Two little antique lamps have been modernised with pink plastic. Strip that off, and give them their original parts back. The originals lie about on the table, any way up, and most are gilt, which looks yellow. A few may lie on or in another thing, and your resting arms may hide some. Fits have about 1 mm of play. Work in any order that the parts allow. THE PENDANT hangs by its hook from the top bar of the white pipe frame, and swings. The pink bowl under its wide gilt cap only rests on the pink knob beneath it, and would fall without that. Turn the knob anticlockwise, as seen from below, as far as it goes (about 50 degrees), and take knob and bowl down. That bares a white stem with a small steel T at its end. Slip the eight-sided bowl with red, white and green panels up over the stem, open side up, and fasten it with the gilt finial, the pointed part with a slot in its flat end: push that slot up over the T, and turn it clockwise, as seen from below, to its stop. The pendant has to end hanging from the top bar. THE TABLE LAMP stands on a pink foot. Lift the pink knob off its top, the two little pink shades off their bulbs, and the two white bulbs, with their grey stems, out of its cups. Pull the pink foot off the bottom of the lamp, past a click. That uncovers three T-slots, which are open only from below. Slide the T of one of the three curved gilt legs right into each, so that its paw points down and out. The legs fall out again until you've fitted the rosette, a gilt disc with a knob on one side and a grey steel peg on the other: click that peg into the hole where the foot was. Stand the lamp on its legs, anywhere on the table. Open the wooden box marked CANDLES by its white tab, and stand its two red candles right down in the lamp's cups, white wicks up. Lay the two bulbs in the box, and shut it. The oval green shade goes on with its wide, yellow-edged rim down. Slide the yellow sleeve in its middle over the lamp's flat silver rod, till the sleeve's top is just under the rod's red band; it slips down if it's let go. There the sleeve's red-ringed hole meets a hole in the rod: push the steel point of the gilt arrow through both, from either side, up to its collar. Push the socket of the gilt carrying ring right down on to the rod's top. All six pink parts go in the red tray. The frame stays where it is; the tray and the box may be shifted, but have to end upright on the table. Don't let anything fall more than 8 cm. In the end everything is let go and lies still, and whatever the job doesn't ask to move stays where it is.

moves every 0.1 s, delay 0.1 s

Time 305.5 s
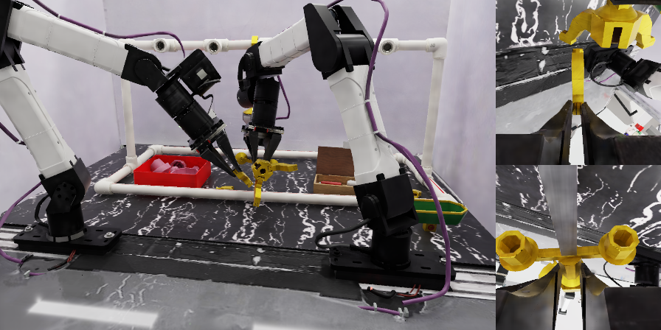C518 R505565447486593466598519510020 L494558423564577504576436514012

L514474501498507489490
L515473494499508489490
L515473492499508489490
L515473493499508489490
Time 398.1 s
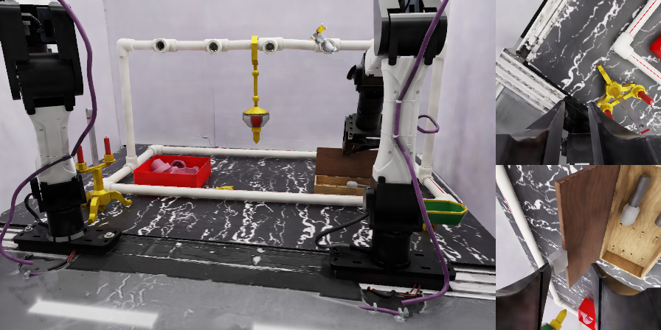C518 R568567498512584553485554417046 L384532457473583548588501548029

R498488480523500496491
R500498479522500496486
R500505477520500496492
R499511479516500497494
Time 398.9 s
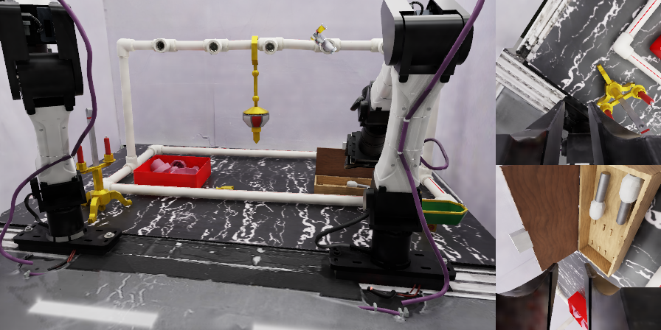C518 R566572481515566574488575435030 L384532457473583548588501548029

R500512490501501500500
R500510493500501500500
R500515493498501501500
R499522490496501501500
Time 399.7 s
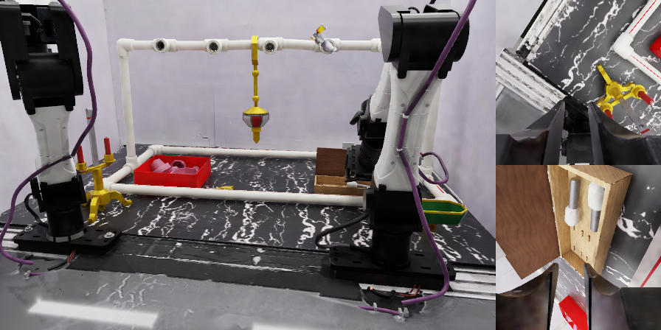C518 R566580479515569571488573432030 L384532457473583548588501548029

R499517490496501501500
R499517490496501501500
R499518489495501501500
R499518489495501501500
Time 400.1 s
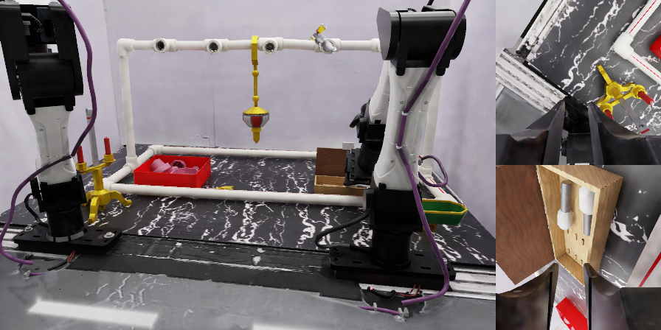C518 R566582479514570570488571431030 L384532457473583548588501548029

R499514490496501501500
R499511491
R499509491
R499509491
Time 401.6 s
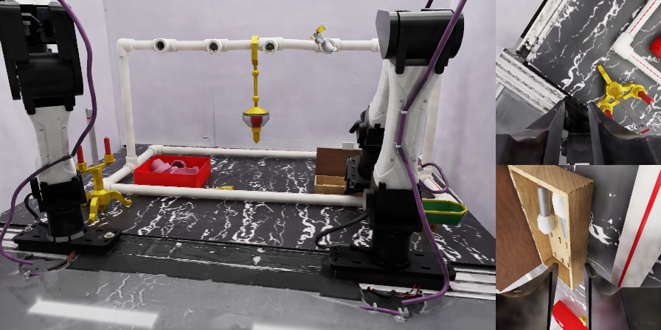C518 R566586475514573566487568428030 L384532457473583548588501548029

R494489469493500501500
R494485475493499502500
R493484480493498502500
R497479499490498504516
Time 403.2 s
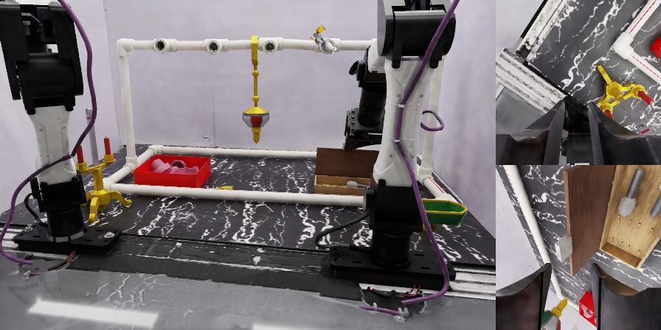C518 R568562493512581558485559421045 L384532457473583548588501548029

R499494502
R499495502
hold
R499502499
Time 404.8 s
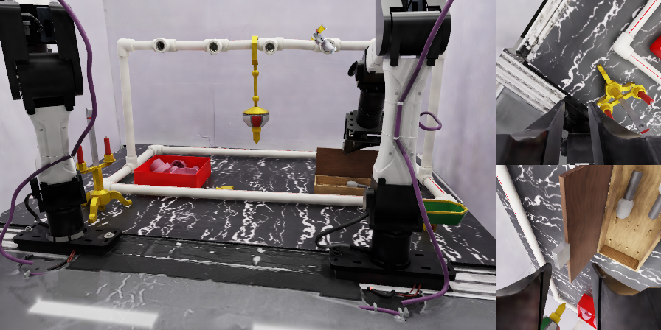C518 R568565495511584553485554418045 L384532457473583548588501548029

R501507507
R501506507
R501507504499500500500
R501507505498500500500
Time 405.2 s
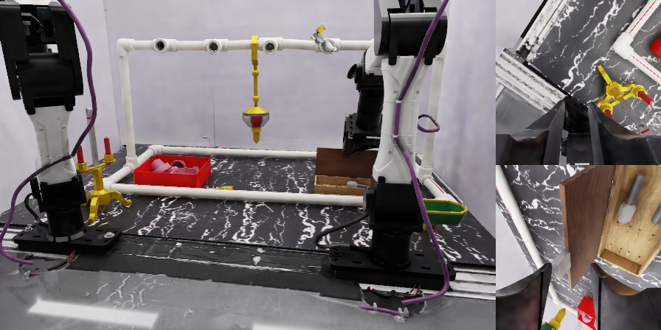C518 R568567497511585551484553416045 L384532457473583548588501548029

R501507506
R501505505
R501503502
hold
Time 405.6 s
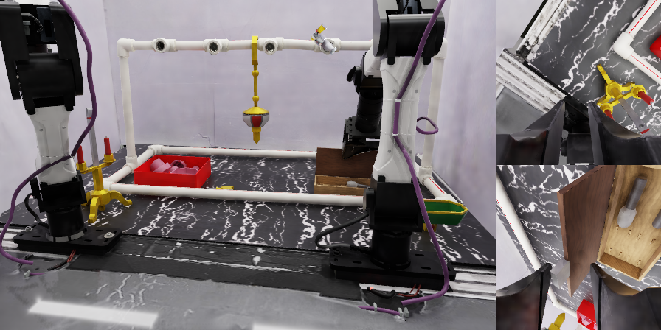C518 R568569498511586550484551415045 L384532457473583548588501548029

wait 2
R500499496
R499498491
R498498486502500500500
R497498481
R496497477
R496496478
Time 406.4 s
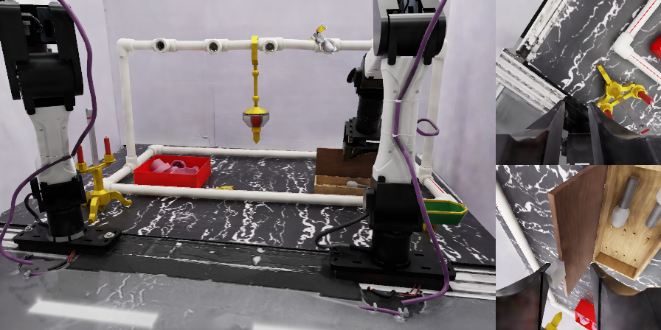C518 R568570495511586550484551415045 L384532457473583548588501548029

R496498479503500500500
R495502478
R495503479
R495503481502500500500
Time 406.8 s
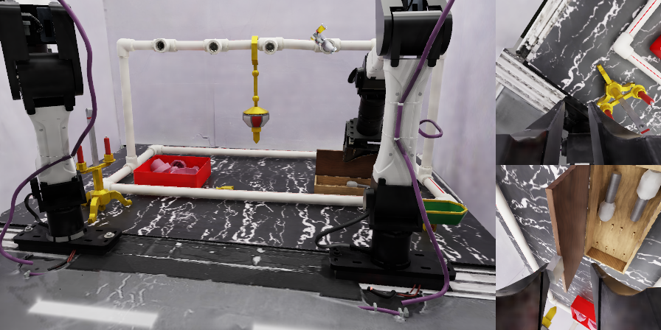C518 R567569490511585551484552416046 L384532457473583548588501548029

R496502485
R496503487502500500494
R497503488502501500494
R497504487
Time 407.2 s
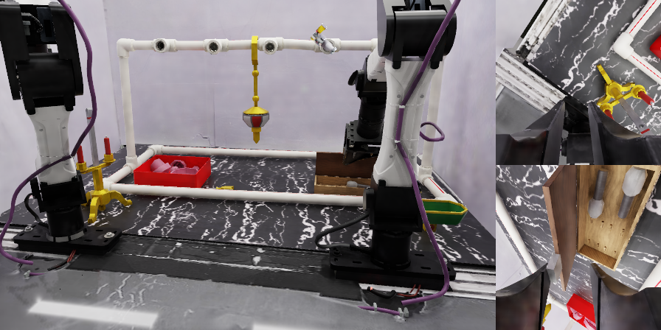C518 R566570487511585552485553417042 L384532457473583548588501548029

R497505486
R498504488
R499502492
R499501494
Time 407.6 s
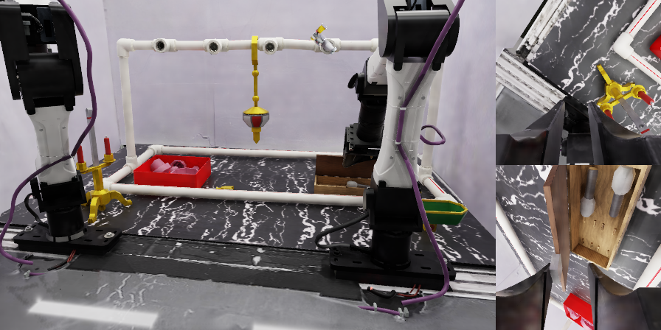C518 R566571484511585552485553417040 L384532457473583548588501548029

R499501495
R499501494
R499501494
R499501495
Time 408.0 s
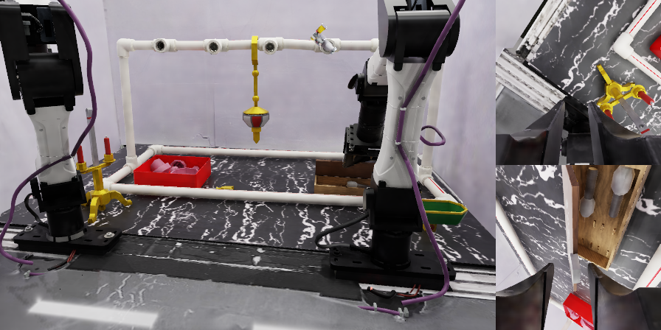C518 R566571484511584552485554417040 L384532457473583548588501548029

R500500498
hold
hold
hold
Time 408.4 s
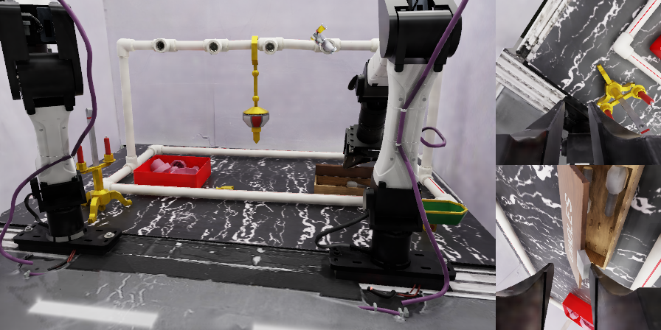C518 R565572483511584553485554417040 L384532457473583548588501548029

hold
R500500502505500499500
R500501503510500498500
R500504501512500498500
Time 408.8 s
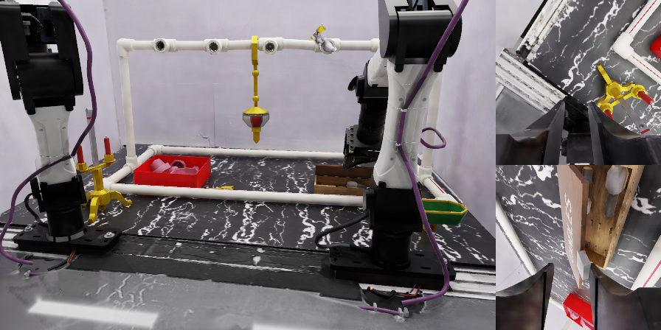C518 R565572483511583554484555418040 L384532457473583548588501548029

R499505500513500497500
R500505501513500497500
R499507501513500497500
R500509501511499498500
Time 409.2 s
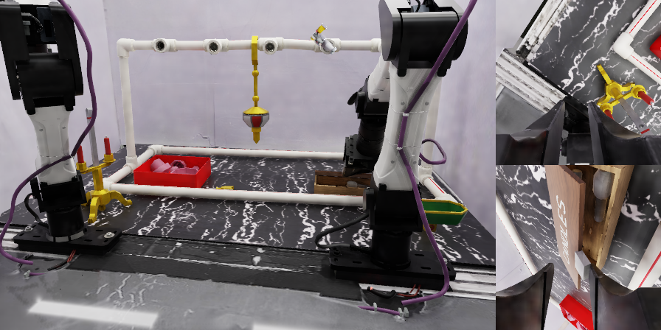C518 R565576480513578561485563423040 L384532457473583548588501548029

R500510501509499498500
R500505503507499499500
R500505505506499499500
R500506506505499499500
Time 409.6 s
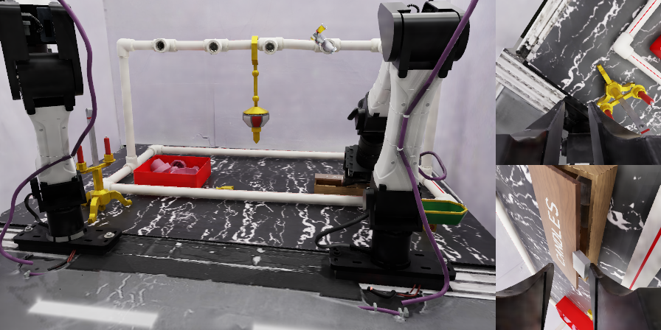C518 R564581477514574565486567427040 L384532457473583548588501548029

R500506505503499499500
R500508504
R500509503500499500500
R500511501499500500500
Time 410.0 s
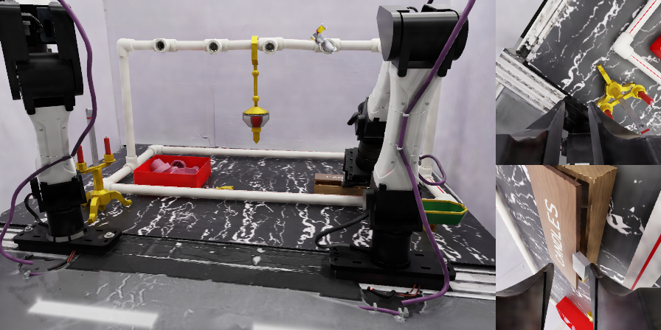C518 R564582478514572568486569429040 L384532457473583548588501548029

R499512500
R499513499498500500500
R499512499
R500510499
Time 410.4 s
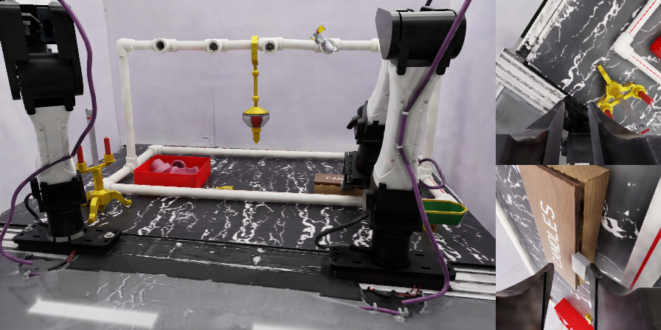C518 R564584478514572568486569429040 L384532457473583548588501548029

R500507500
R500505500
R500505500
R500505500
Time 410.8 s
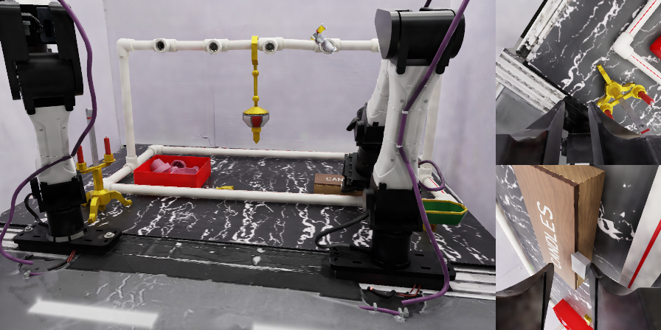C518 R564585478514572568486569429040 L384532457473583548588501548029

R500505500
R500504499
hold
hold
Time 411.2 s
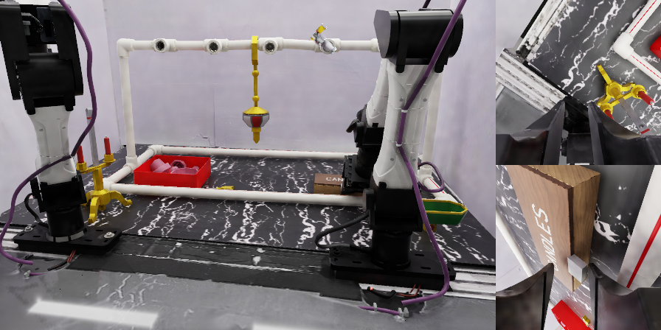C518 R564586478514573567486568428040 L384532457473583548588501548029

hold
R498500489496499500500 L510493515506505499540
R497500479492500501500 L521485530513510497540
R496494473491500501500 L540479541518520496540
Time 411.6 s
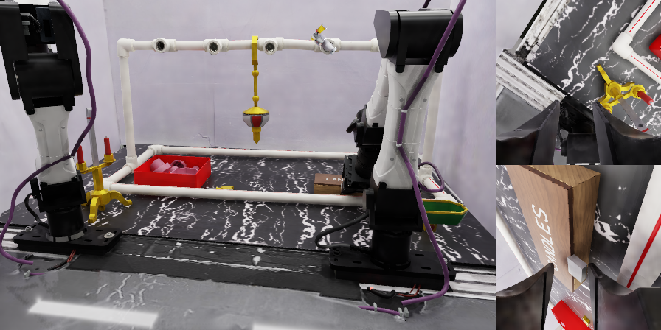C518 R564586478514573567486568428040 L384532457473583549588501548040

R495487472492500501500 L554473546521526494521
R495483470491494497500 L570474540521533493516
R494482468490489493500 L579476532519536492507
R505478465487482484500 L585482519517538491500
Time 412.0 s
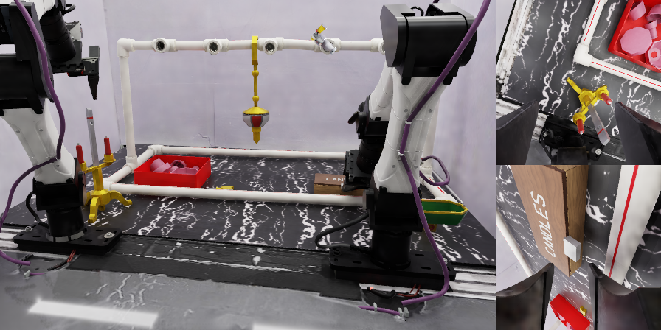C518 R564582472514575564486566426040 L399529469491577563597493522087

R517471464486477478500 L587491509513538490500
R535457465487475471500 L587502502509538490500
R548448463488475466500 L587508499507537490500
R550444462489476465500 L588511496506535489500
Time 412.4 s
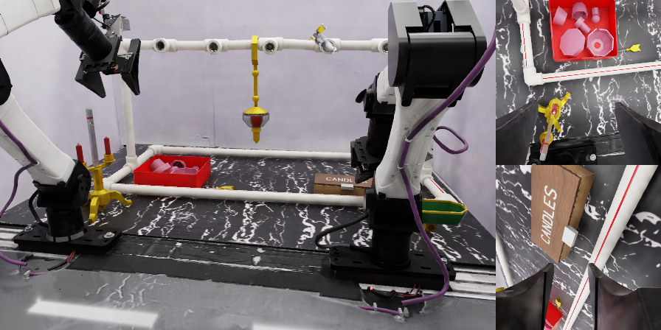C518 R569571463519577561513560421040 L428527472530567568595486472088

R547444463489477466500 L589511495505533489500
R539452466488480471500 L589511494504530488500
R533458471489483475500 L590511494503528488500
R523467478491487482500 L589512493502526488500
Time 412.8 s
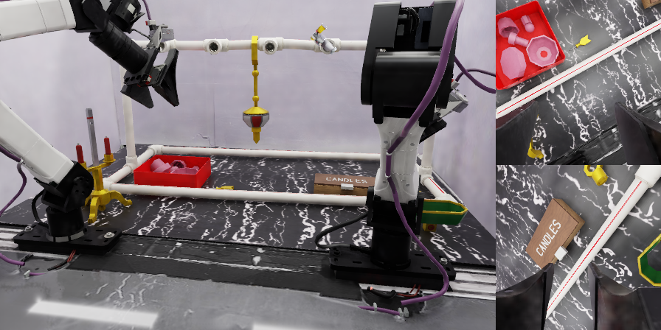C518 R586554456535571561541546421040 L455533468557564552577482439088

R516472483495491487500 L589511491502524489500
R507480489497493492500 L589509490504522488500
R502485493499495496500 L589509489505521488500
R498489496500495498500 L588512488506519489500
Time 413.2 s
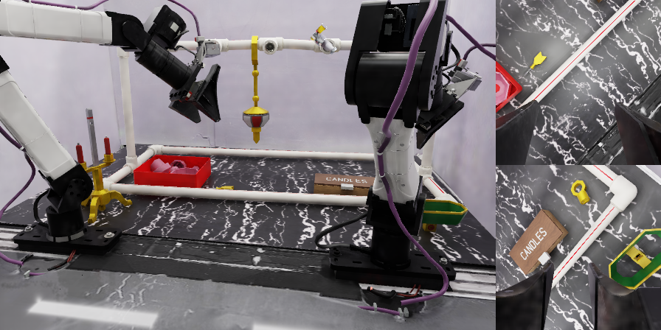C518 R592548452541570559551536422040 L478540465569563536560478423088

R498489498501497499500 L587513488506518489500
R498488499501497499500 L587513486507517488500
R498488499 L587510486508517486500
R499489500 L588504484510517482500
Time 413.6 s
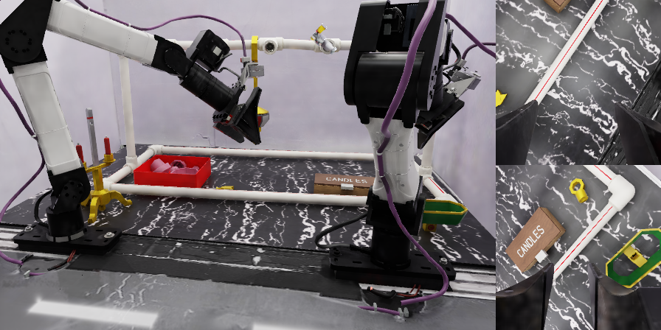C518 R591548451540570559553534423040 L505553458577561520541478411088

R499493499 L590499482511518479500
R499498499 L589496478511518477500
L588496475511518476500
L587496473510517475500
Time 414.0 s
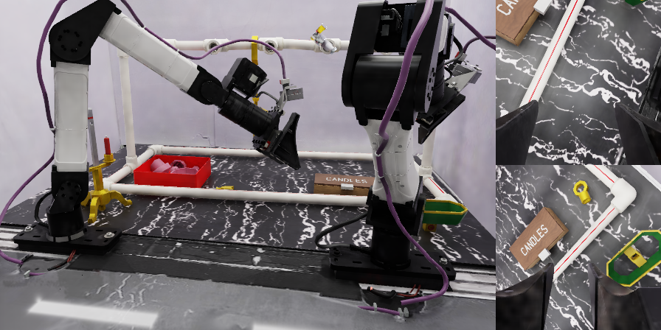C518 R591545450540569560555535424040 L528564451584553510524480405088

L585496473509516474500
L585496474509515473500
L584497476509514473500
L582498479509512474500
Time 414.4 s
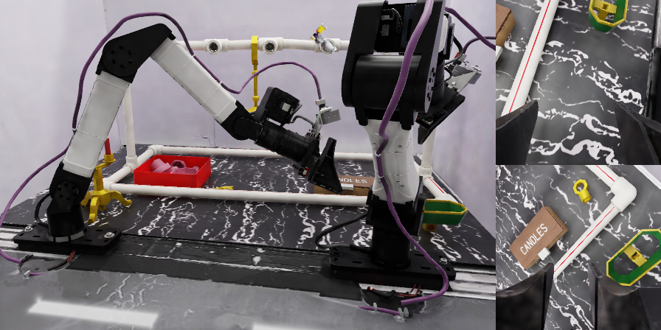C518 R591546450539570560555535424040 L552573443592540500507483402088

L579500481509510475500
L568500484508508477500
L559500486507506479500
L545500488506505483500
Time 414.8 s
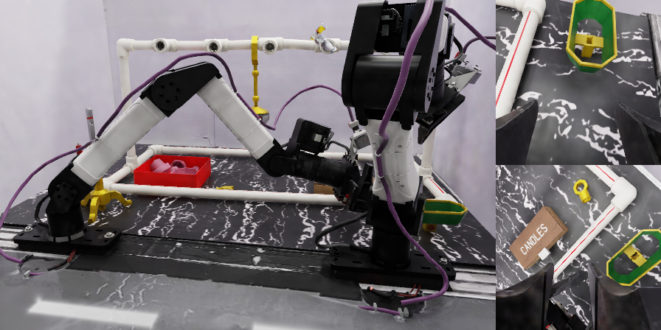C518 R591545450539570560555535424040 L574582437597525493496489401088

L537499489505504485500
L524492492504503488500
L515486495503502490500
L508482497503502492500
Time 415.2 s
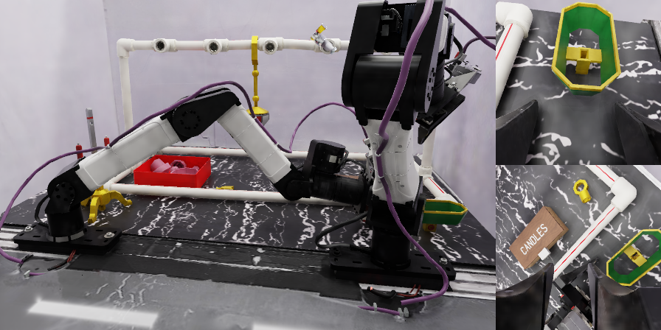C518 R591545450539570560555535424040 L583588435598518491493492401088

L507478499502501492500
L507480499502501493500
L507481499502501493500
L506483499502501494500
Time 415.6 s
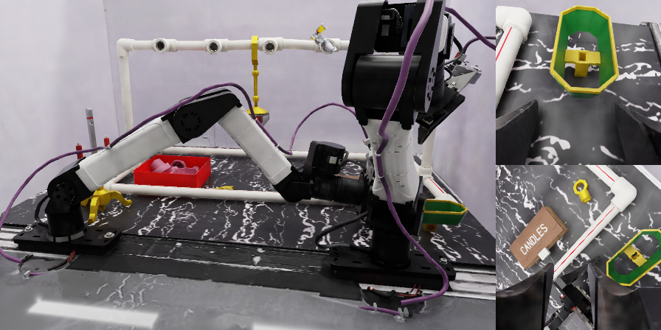C518 R591546450539570560555534424040 L584587435598515491492493401088

L504488499501501496500
L501496498
L500500498
L499501498
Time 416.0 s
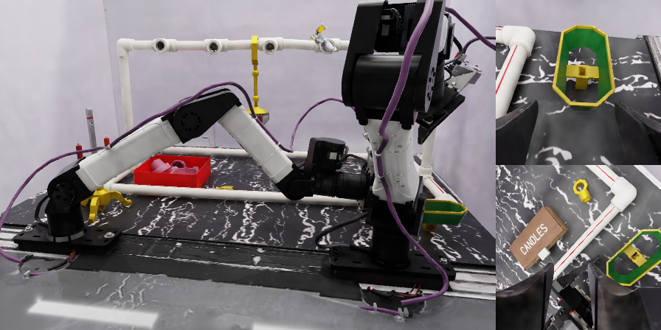C518 R591546450539570560555534424040 L585583435599511491492494401088

L499502498
L499502499
L499502499
L499502500
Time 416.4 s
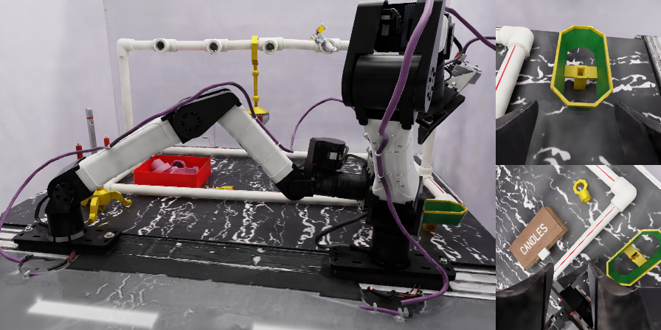C518 R591546450539570560555535424040 L585583434599511490491494401088

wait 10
L506501499501500499500
L513501499501500496500
L513501499501500496500
L515502498502501495500
L513504498502500496500
L515501498502500495500
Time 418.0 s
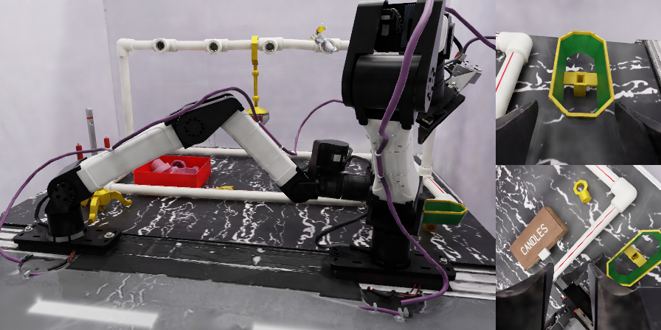C518 R591545451539569560555535424040 L588583434599508490490495401088

L513499498502500495500
L511499499502500495500
L511499499502500496500
L512499500502500495500
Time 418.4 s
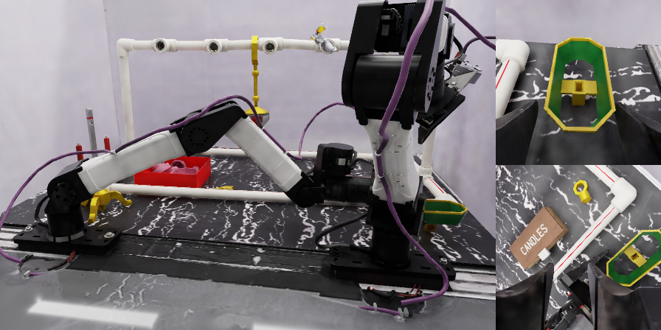C518 R591545451540569560555535424040 L591583433599505489489496401088

L512499500502500495500
L509501500502500496500
L506502499
L503502499
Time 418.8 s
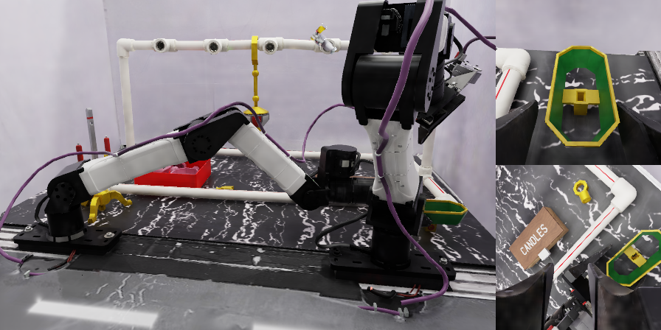C518 R591545451540569560555534424040 L594583433599502489489498401088

L503500499
L503499500
L503499500
L502500500
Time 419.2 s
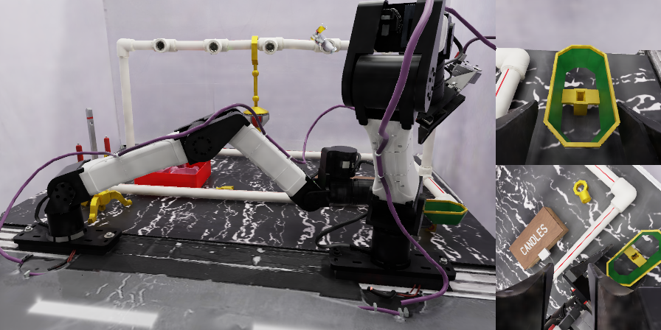C518 R591545451540569560555534424040 L595583433599502489489498401088

hold
hold
L501498500
L501496501
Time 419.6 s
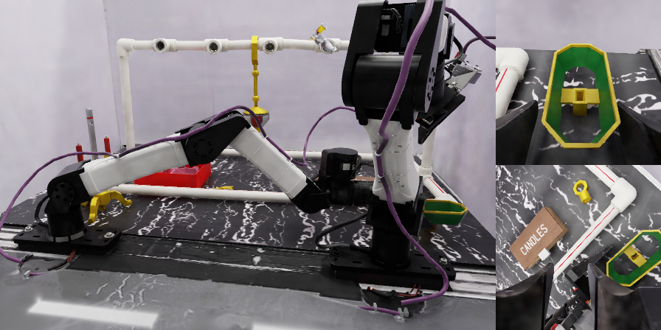C518 R591545451540569560555534424040 L595584433599501489489499401088

L501496501
L500498501
hold
hold
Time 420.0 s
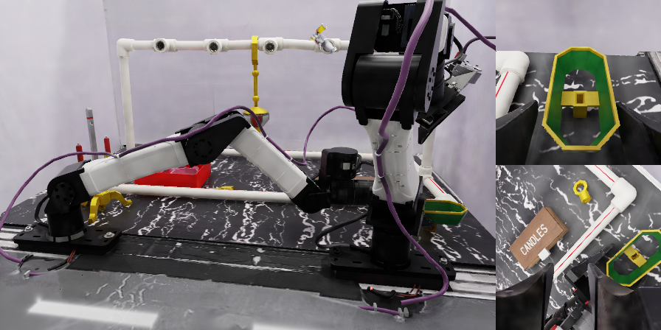C518 R591545451540569560555534424040 L595583433599500489489499401088

hold
hold
L500501500500500501460
L499501500500500501460
L499501500500500501471
